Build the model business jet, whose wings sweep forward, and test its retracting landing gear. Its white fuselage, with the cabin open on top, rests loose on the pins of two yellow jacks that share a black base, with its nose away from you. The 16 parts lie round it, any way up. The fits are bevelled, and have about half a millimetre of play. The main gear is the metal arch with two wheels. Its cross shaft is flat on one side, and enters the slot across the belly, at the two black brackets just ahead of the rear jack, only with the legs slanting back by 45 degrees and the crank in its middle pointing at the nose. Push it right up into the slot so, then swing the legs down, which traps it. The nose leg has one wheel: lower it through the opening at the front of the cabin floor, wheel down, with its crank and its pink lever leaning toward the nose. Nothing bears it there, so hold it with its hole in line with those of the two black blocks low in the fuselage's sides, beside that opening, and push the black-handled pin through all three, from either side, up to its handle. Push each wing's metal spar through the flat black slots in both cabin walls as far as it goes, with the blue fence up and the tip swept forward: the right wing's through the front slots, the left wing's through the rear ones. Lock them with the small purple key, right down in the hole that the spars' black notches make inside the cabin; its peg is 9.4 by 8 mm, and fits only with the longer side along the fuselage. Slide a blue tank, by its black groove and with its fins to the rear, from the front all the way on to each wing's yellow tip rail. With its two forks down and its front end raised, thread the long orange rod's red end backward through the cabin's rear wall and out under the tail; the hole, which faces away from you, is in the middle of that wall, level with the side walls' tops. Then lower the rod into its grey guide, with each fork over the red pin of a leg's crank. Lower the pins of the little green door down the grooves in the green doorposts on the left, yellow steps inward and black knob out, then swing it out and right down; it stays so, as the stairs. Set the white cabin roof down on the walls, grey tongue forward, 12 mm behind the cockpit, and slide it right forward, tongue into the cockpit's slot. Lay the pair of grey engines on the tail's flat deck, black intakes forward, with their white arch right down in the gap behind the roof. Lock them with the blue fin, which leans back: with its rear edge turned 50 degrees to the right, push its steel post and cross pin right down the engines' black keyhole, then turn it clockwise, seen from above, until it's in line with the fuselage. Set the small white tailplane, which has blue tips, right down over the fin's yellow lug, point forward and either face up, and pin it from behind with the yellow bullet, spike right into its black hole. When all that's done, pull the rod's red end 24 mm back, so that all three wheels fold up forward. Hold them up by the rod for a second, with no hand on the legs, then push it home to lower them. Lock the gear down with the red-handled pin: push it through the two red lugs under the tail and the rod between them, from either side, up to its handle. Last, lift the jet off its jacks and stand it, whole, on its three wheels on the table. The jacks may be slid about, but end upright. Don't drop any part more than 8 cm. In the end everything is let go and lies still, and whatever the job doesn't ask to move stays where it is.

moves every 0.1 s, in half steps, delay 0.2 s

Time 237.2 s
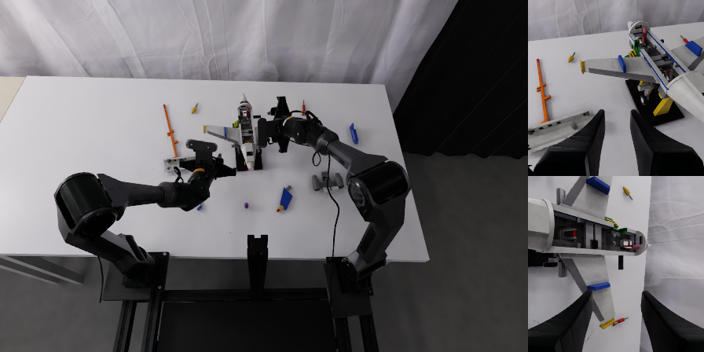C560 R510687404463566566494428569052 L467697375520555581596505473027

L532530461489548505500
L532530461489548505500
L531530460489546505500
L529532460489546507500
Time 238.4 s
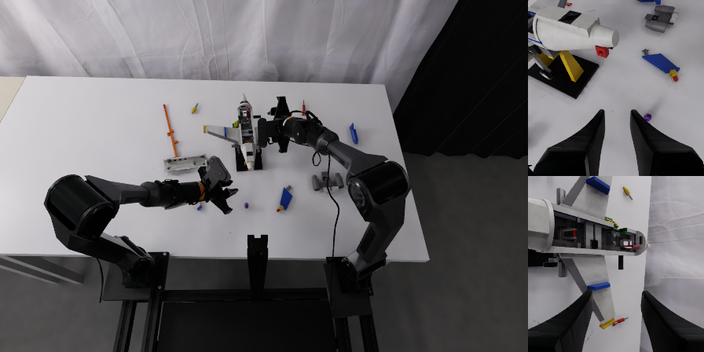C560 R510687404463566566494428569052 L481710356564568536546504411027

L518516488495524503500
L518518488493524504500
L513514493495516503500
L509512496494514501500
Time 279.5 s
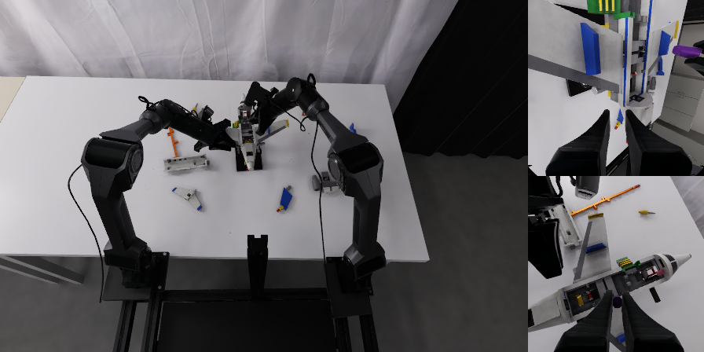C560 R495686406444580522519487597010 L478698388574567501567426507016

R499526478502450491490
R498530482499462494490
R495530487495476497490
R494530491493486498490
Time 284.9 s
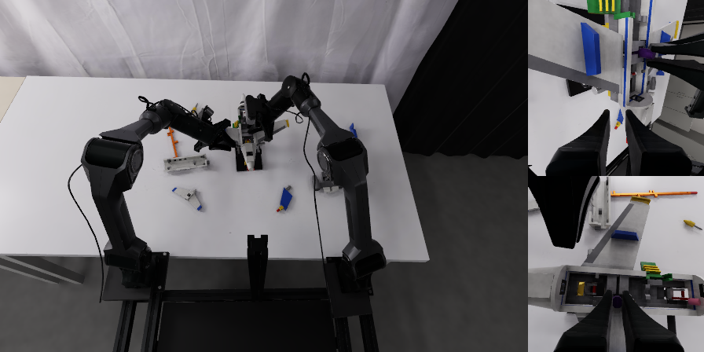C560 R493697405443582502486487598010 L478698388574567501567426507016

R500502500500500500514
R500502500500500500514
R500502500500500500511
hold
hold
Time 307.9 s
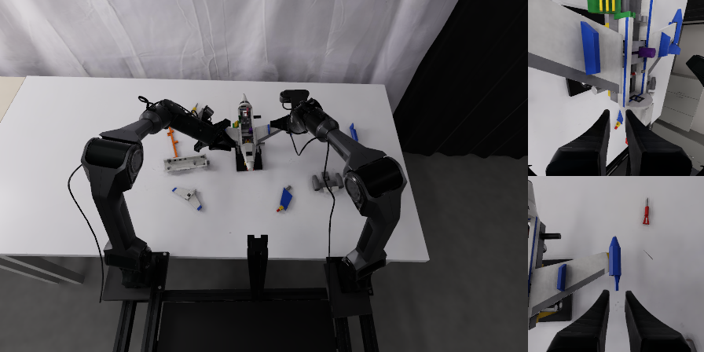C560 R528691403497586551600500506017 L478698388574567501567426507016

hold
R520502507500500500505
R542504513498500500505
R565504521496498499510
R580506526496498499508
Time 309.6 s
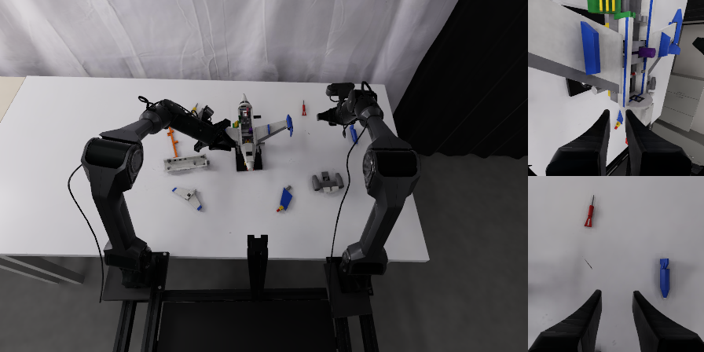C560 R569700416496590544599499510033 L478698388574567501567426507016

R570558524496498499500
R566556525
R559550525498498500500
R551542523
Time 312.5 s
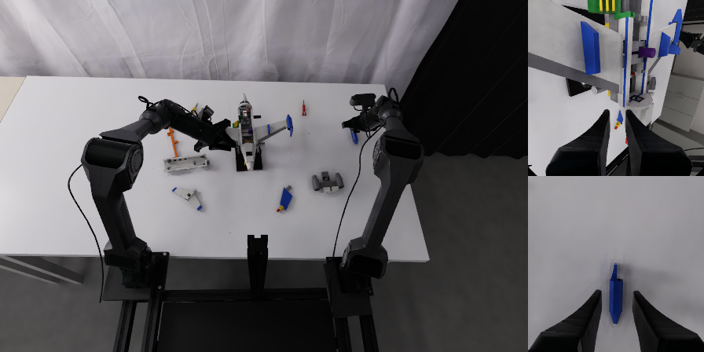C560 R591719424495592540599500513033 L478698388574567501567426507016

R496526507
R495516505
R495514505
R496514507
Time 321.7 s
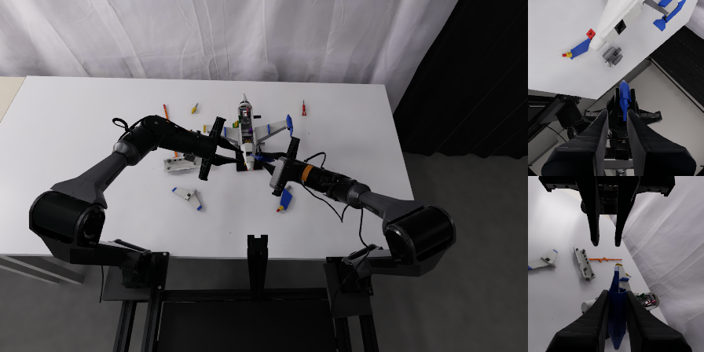C560 R502676363418523552530440574018 L486669360583554510529441576020

R495504487
R498504490
R499504494
R499506494
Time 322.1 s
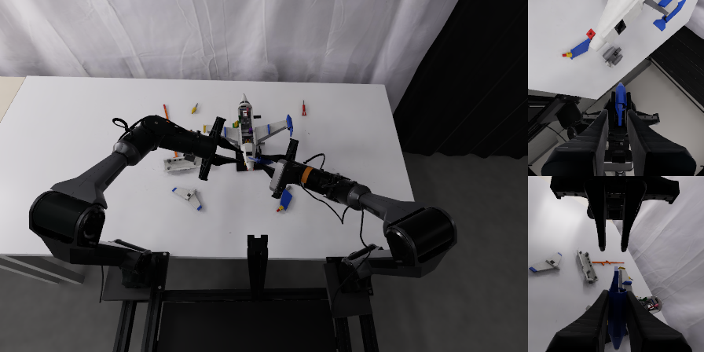C560 R501676362417522551529440574018 L486669360583554510529441576020

R499506494
R499504496
hold
hold
hold
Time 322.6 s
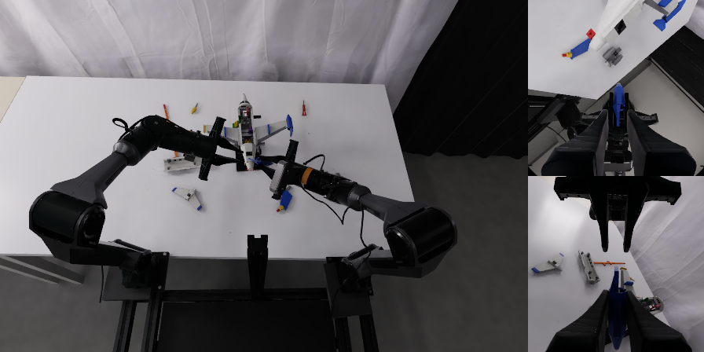C560 R501676361416522550529440575018 L486669360583554510529441576020

hold
hold
L509504502
L517508502502498501500
L521512503
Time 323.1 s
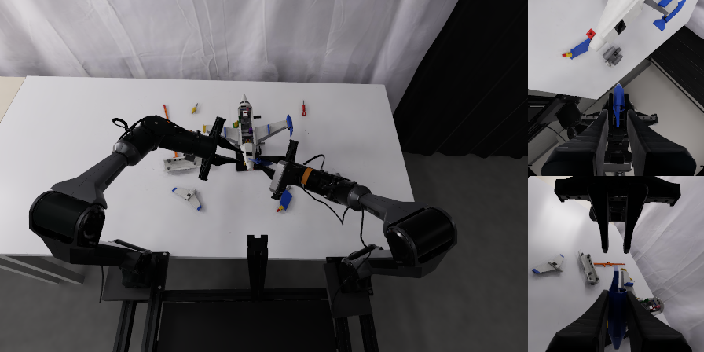C560 R501676361416522550529440575018 L487669359583554510529441575020

L519514504
L517512504500498502500
L515514505
L515516505499498502500
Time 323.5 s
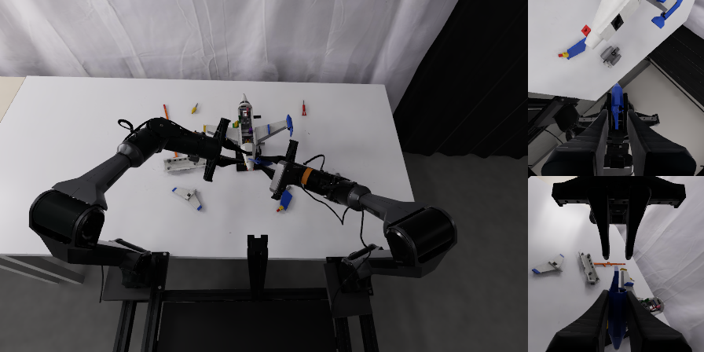C560 R501676361416522550529441575018 L490670359583554512529439574020

L516518506499498502500
L512518505
L507516504
L503512503
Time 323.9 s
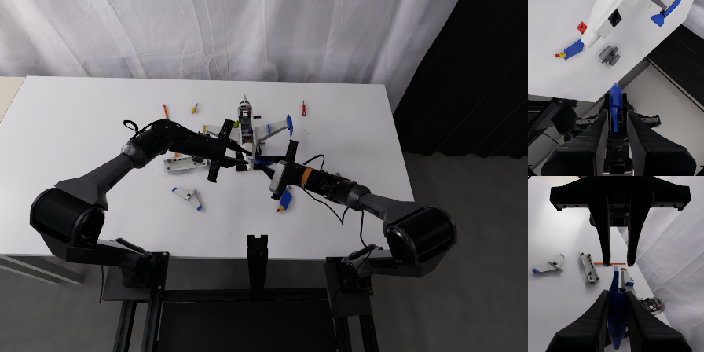C560 R501676361416522550529441575018 L492671359583554513529439573020

L501512504
L501512504
L501512504
L501508504
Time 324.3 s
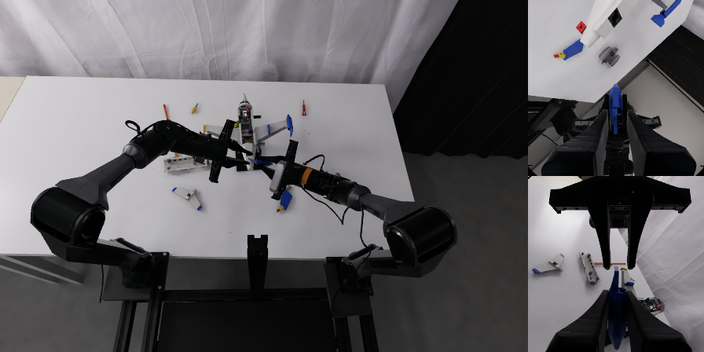C560 R501676361416522550529441575018 L492671360583555513529439574020

L500504502
hold
hold
hold
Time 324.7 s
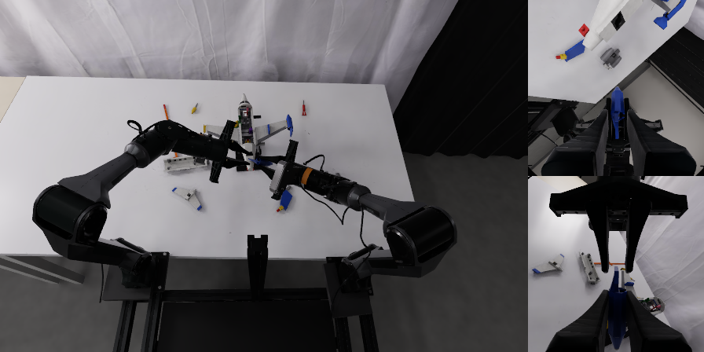C560 R501676361416522550529441575018 L492672360582555512529440575020

L499502502
L499502502498498500500
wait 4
L499500502500500500480
L499500502500500500480
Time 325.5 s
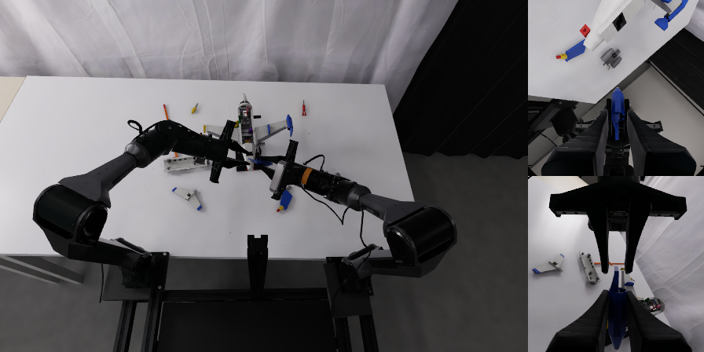C560 R501676361416522550529441575018 L492672360582555512529441575014

L498500500500500500492
hold
hold
hold
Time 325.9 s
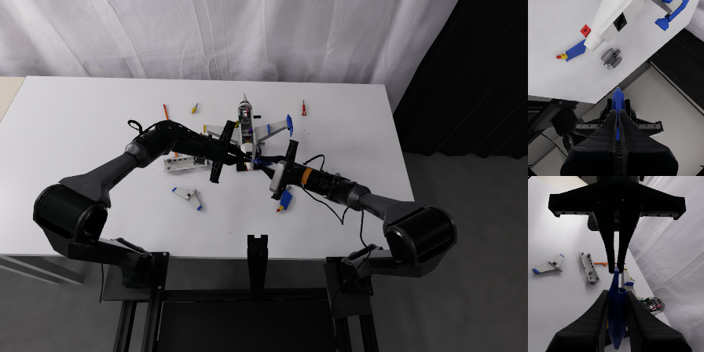C560 R501676361416522550529441575018 L492673360582555512529441575003

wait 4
R500500500500500500514
R500500500500500500510
R500500500500500500508
hold
hold
hold
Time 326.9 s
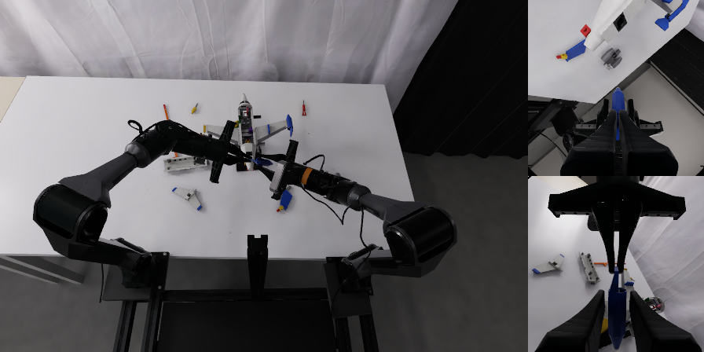C560 R501676361416522550529441575027 L492673360582555512529441575003

R513498493
R521496487
R527492483
R520488487
R516488488
R516490488
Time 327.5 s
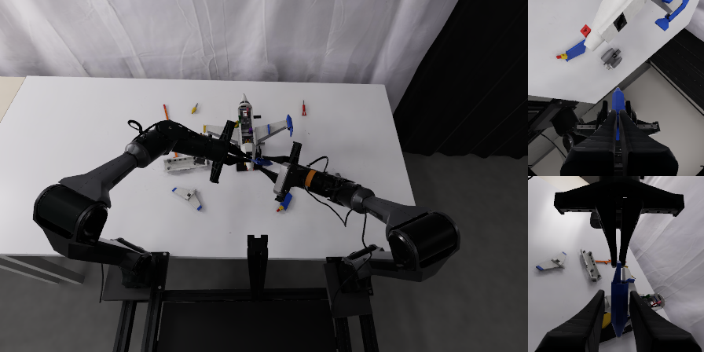C560 R504676359416523550529441576027 L492673360582555512529441575003

R516490488
R516490488
R518490489
R516490490
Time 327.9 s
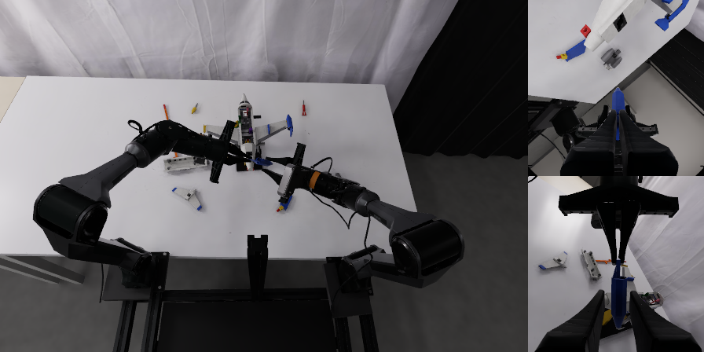C560 R506675358416523550529441576027 L492673360582555512529441575003

R510492491
R505494495
R503494497
R503494497
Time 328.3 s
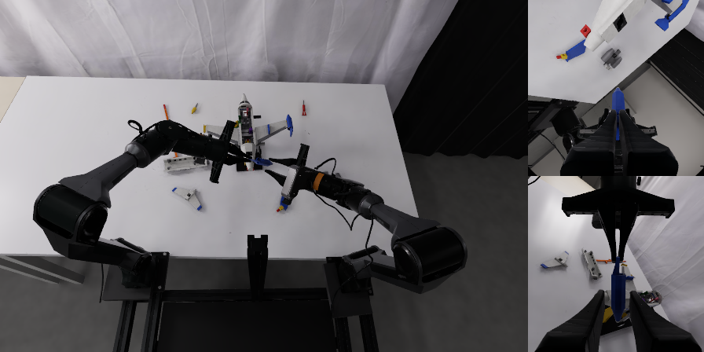C560 R508675357416523550529441576027 L492673360582555512529441575003

R503494497
R501496498
hold
hold
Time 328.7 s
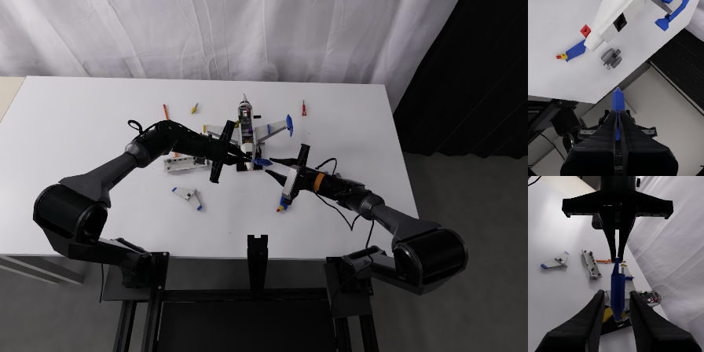C560 R508674357416522550529441575027 L492673360582555512529441575003

hold
R518496489 L497504523513498503498
R536492479 L497508546528494506498
R547486482498500499500 L491512566540492511498
R551484492495498497500 L487514575546490514498
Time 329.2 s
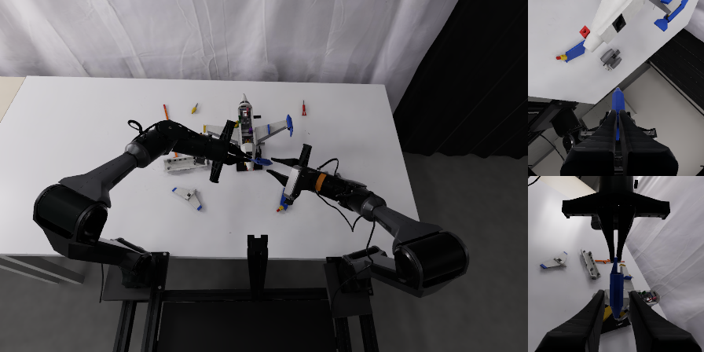C560 R512673355417522551530441575027 L492673364581556518528436571003

R531484527493500496500 L486514569543492514498
R510482559490500494500 L486512561539494515498
R498484577491502496500 L485512551532494515498
R496494587488504495500 L485512547531494517498
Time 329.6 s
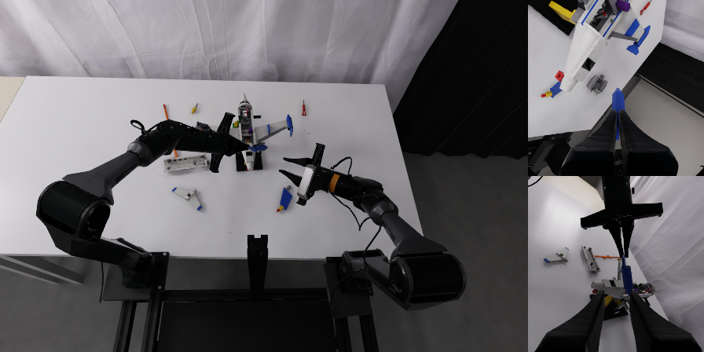C560 R517670357417524550529441576027 L489675374576555533530424558003

R498506593488506493500 L484512545529494518498
R496506596490508492500 L484514543529496520498
R495512598490508492500 L483514541527496520498
R490516597490508492500 L481512540528496522498
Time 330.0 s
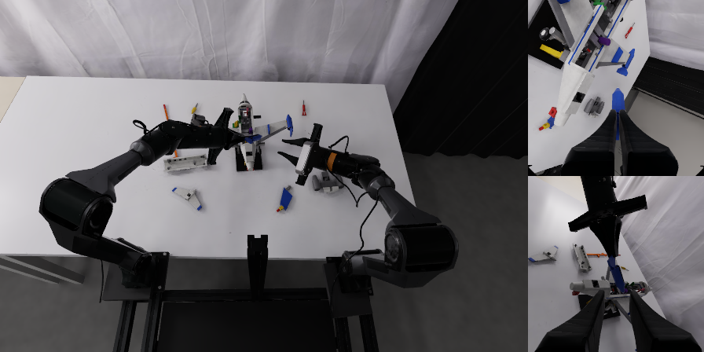C560 R516668373418529550529446579027 L486676383569555547535418545003

R490520597490508492500 L480512538528496522498
R486524594490510494500 L478512536526496523498
R481528593490510494500 L476512537526494524498
R479532591492510494500 L475514535525494525498
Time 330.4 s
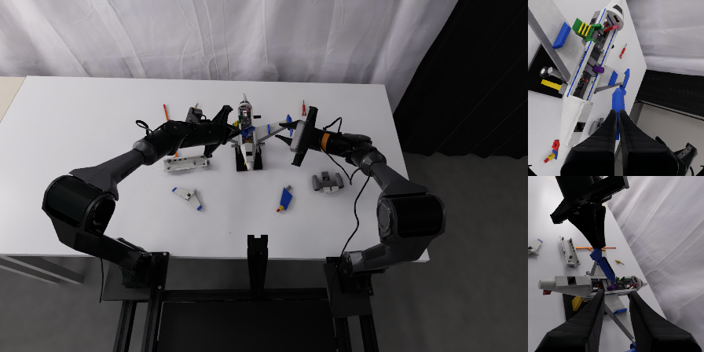C560 R514670386420533550530449581027 L482677389562555556542416535003

R474534590492510492500 L473514533523494527498
R470536588492510492500 L473512533521496528498
R467536584492512494500 L473512531521496528498
R459540580492512494500 L470510530522496530498
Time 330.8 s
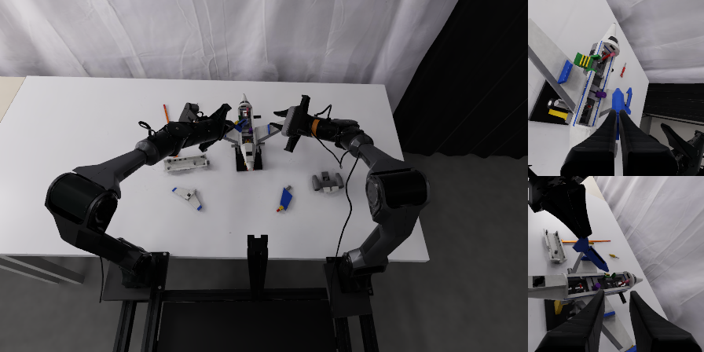C560 R509675401423538552532452582027 L477679396551554566552419526003

R455544577492512494500 L468508530522496532498
R452544573492512494500 L470508528520496530498
R448548568494512493500 L467510524518496533498
R445550563494512493500 L466510522519496535498
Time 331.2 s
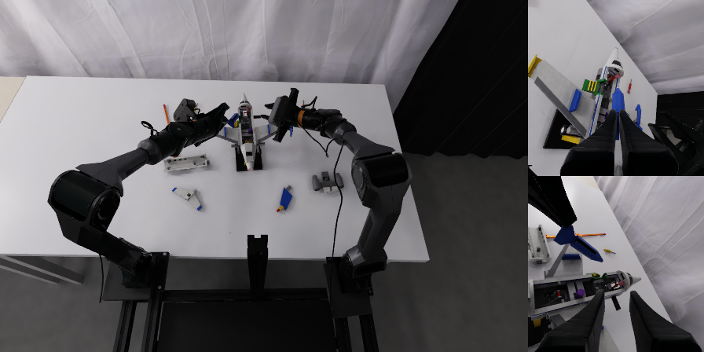C560 R503680411426541553534455583027 L471679400542554573561424521003

R448548556495512495500 L468510522517496535498
R450546549495512495500 L460510524518494541498
R453544544497512495500 L452508524517492545498
R469530532499510496500 L445510521516490548498
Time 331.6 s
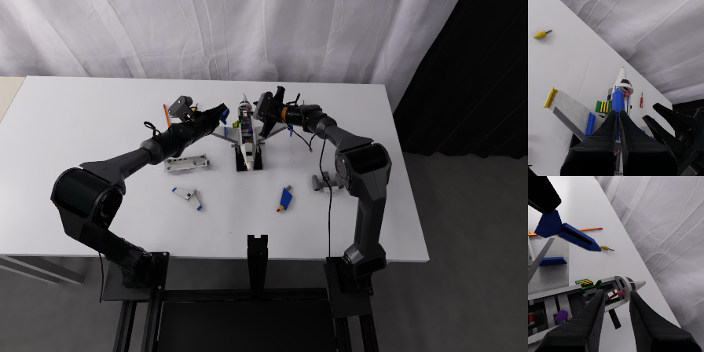C560 R493688420430545555537458583027 L464680405528552581575436515003

R484518520501506496500 L443512520514490550498
R495508512 L443518518512490551498
R500504510 L442524516513490553498
R500506510 L442534516513488553498
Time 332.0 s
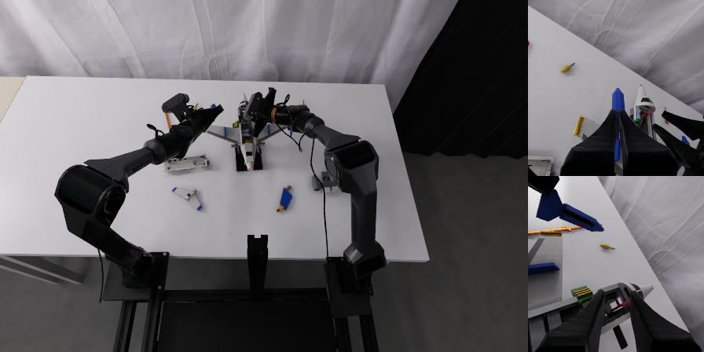C560 R489691421431546555538458582027 L456681408512551585586452516003

R500506510 L444542515513490553498
R500504508 L455546517517494552498
R499502504 L465548517522498548498
L484530512518502533498
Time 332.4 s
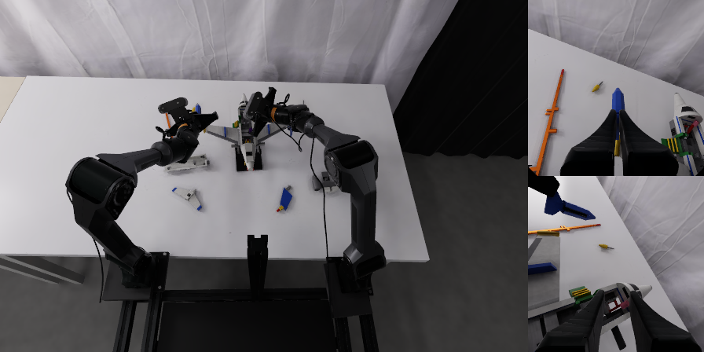C560 R490691422432546556538457582027 L445688411492546588595477521003

L508522508520508524498
L524518505522514522498
L528518504521516520498
L531514499515512513498
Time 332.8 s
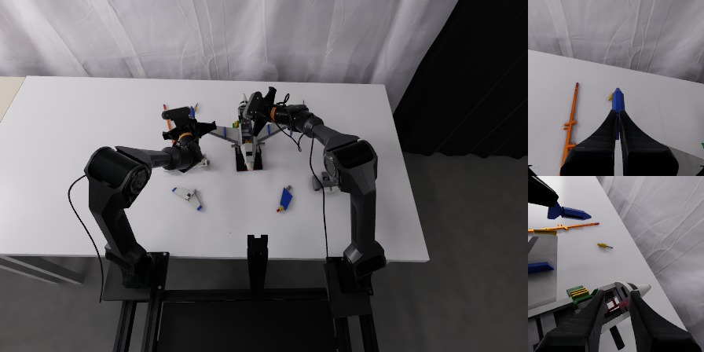C560 R490692422432546557539457582027 L444695413487534593598494516003

L530506495510508506498
L527504493507504502498
L525504492505504503498
L521506493
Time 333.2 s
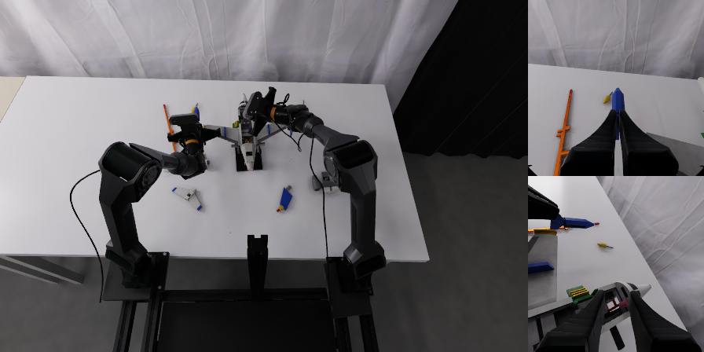C560 R490692422432546557539457582027 L447696413489530595599497512003

L520506491
L519506491
L513502495
L507500496
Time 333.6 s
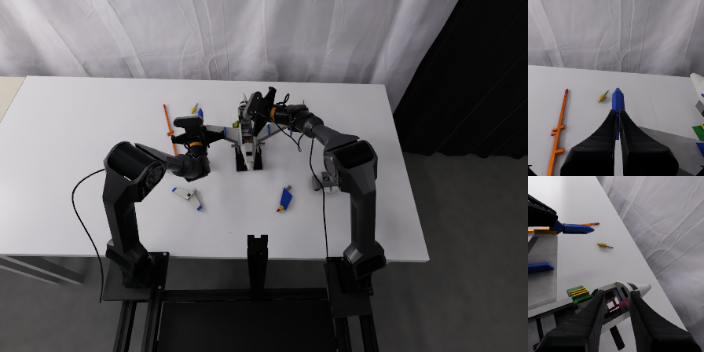C560 R490692422432546557539457582027 L450698412490530595599498511003

L506498499
L506496499
L506498499
L506496499
L506498499
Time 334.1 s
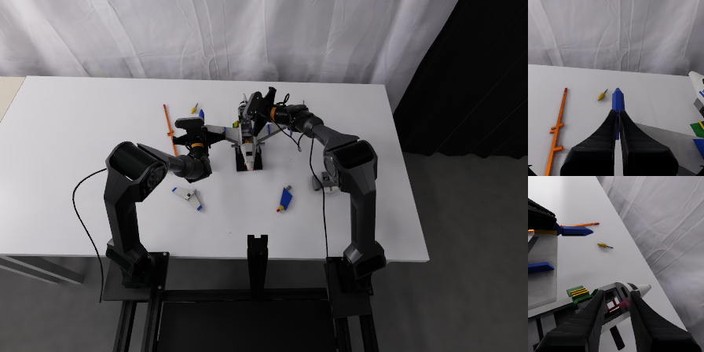C560 R490692422432546557539457582027 L450698411490529595599498511003

L504498499
hold
hold
hold
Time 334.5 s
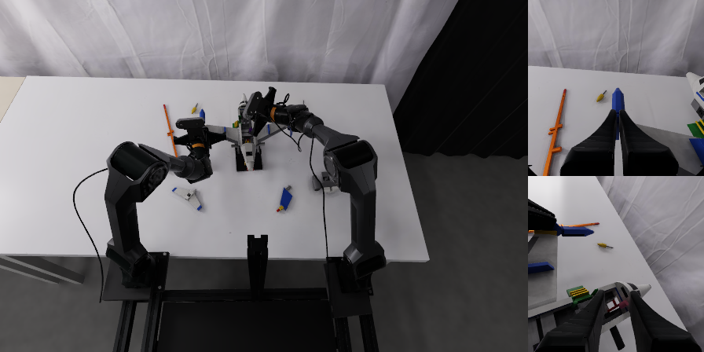C560 R490692422432546557539457582027 L451697411490528595599498511003

L501500494
L503498489
L503498485
L501496487
L498494492
L497490497
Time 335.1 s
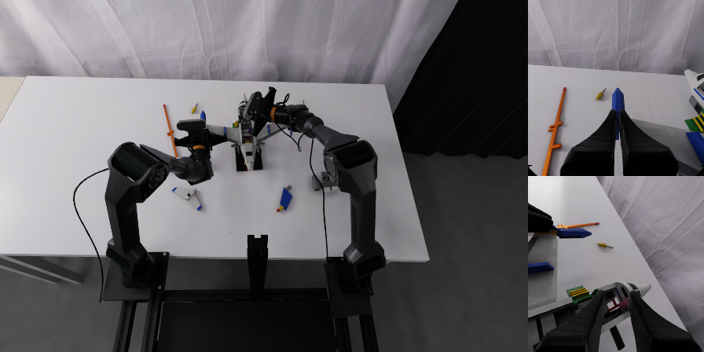C560 R490692422432546557539457582027 L451699409490529595599498511003

L498488499
L498488500
L500488500
L500492500
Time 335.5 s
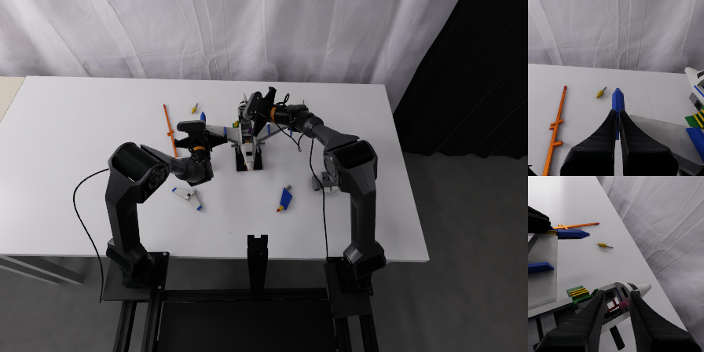C560 R490692422432546557539457582027 L451698409490529595599498511003

L498494500
L500498500
hold
hold
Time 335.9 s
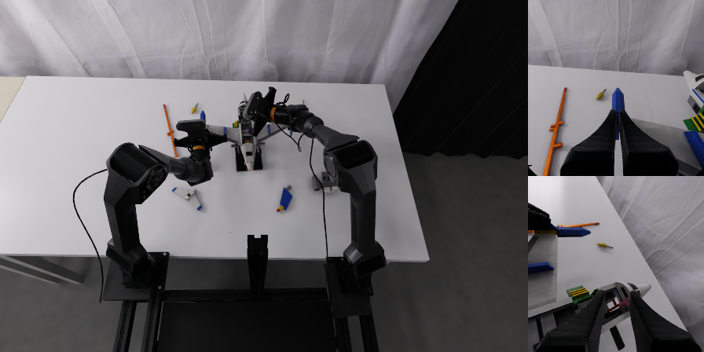C560 R490692422432546557539457582027 L451697409490528595599498511003

hold
L499502496
L500500492
L501500487
L503498487
L503498487
L503500487
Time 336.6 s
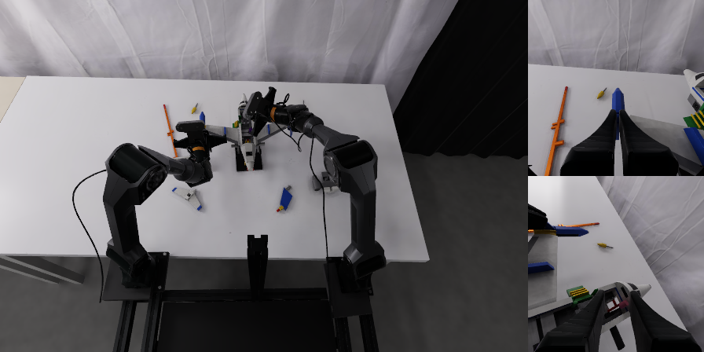C560 R490692422432546557539457582027 L451697407490529595599498511003

L503500487
L503500487
L502500489
L501500494
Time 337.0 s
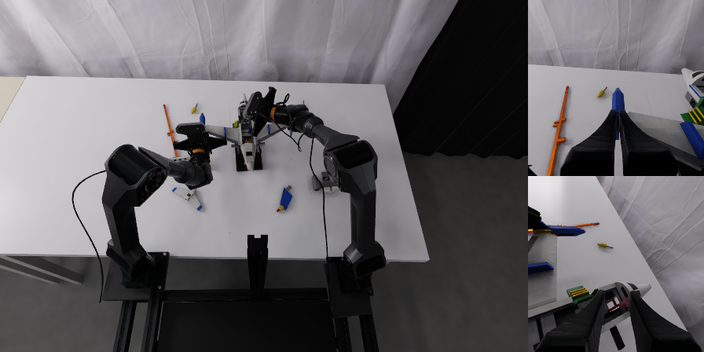C560 R490692422432546557539457582027 L451697406490528595599499511003

hold
hold
hold
L501500494502500500509
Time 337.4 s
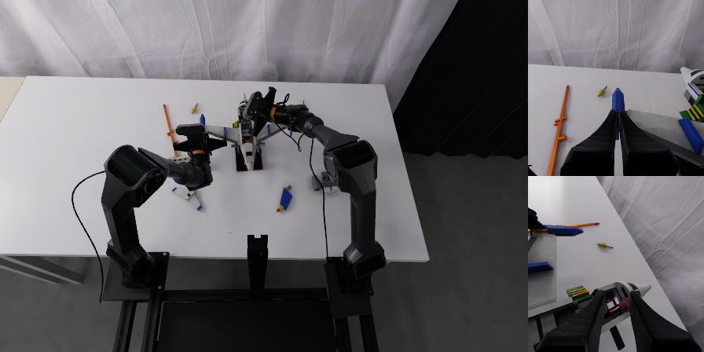C560 R490692422432546557539457582027 L451697405490528595599498511003

L502500489
L503500485
L503500485502498500500
L502502483
L502500483
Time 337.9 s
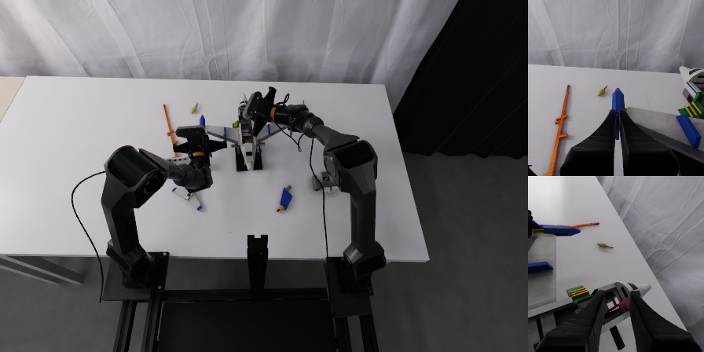C560 R490692422432546557539457582027 L452697403490528596599499511004

L502500483
L502500483500498498500
L502500483
L502500483
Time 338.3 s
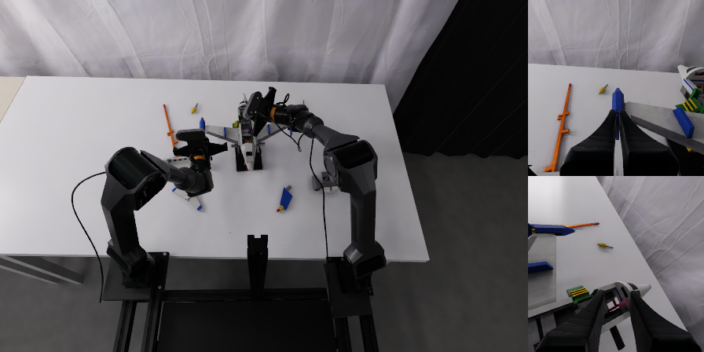C560 R490692422432546557539457582027 L452697400489527596599498511004

L502500489
L501500496
hold
hold
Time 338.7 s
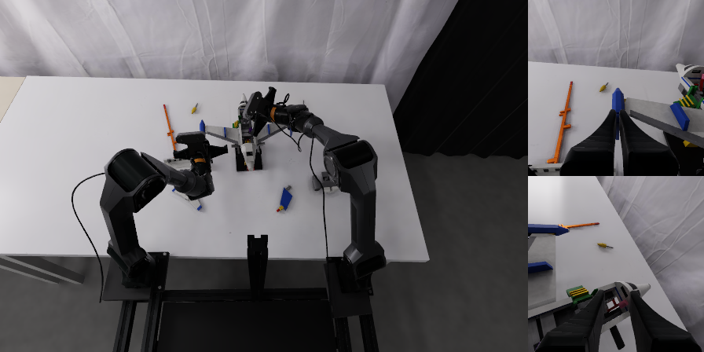C560 R490692422432546557539457582027 L452697398489527596599498512004

L500500500500498500514
L500500500500498500514
L500500500500500500508
hold
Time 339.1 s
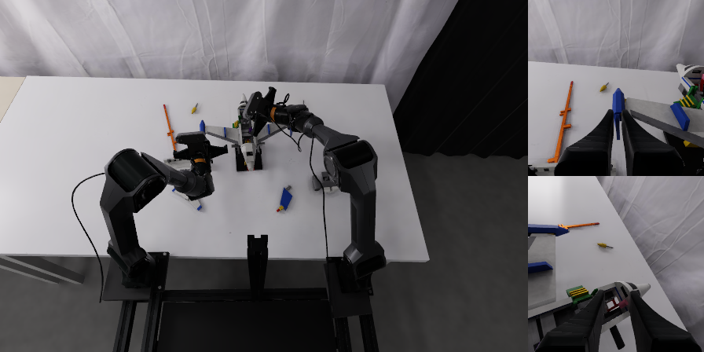C560 R490692422432546557539457582027 L452697398488527595599498513016

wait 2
L503494489
L504490481
L505488476
L500494482
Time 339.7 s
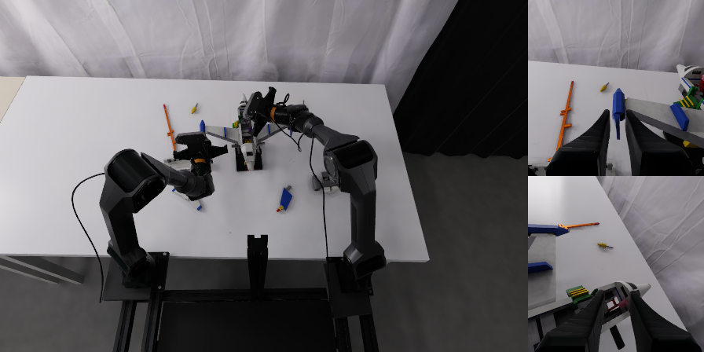C560 R490692422432546557539457582027 L453696397489527596599497512016

L496496484
L496496484
L498494482
L498494482
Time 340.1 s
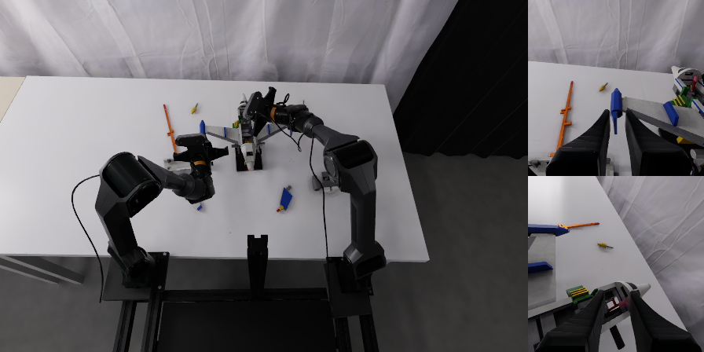C560 R490692422432547557539457582027 L453695395489527596599496512016

L498494482
L497496486
L498500490
L497502495
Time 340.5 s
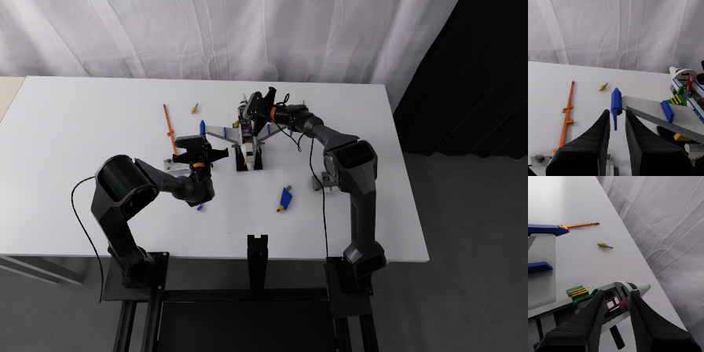C560 R490692422432546557539457582027 L453693392489527596599496512016

L497502497
L495502497
L495502497
L498502499
